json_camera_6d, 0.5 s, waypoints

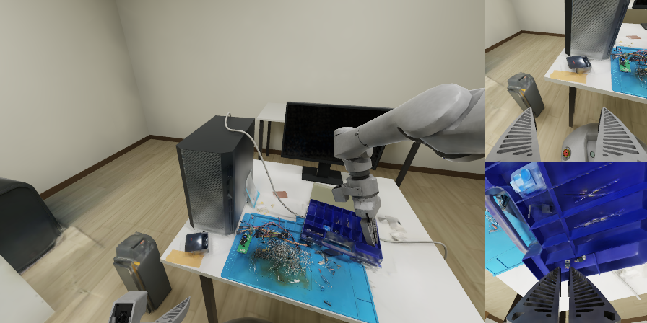R 446 274 673, 28 94 17, 70 -32 63, 15. L -207 369 511, -2 19 98, 100 0 2, 119. Base. Camera 641, 0 -87 -50
{"right": {"position": [0.446, 0.274, 0.673], "rotation": [-0.652, 0.063, 0.756, 0.703, -0.323, 0.634], "gripper": 0.015}, "left": {"position": [-0.207, 0.369, 0.511], "rotation": [-0.002, -0.983, 0.185, 1.000, 0.002, 0.020], "gripper": 0.119}, "base": [0.000, 0.000, 0.000]}

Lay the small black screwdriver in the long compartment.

{"right": {"position": [0.450, 0.245, 0.657], "rotation": [-0.650, 0.063, 0.757, 0.704, -0.326, 0.632], "gripper": 0.014}, "left": {"position": [-0.207, 0.370, 0.511], "rotation": [-0.003, -0.982, 0.186, 1.000, 0.001, 0.020], "gripper": 0.119}, "base": [0.000, 0.000, -0.001]}
